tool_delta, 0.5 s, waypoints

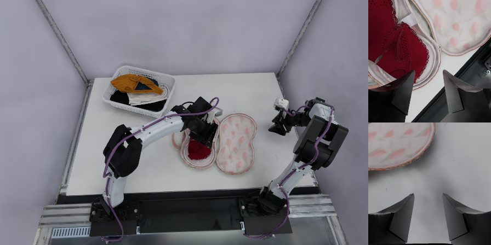R 407 862 525, -67 62 41, 50 -4 87, 50. L 88 845 424, 53 84 9, 67 -36 -65, 47. Camera 953, -1 85 53, 100 1 0

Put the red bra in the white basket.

R520492475504501504510 L485457502519485462501
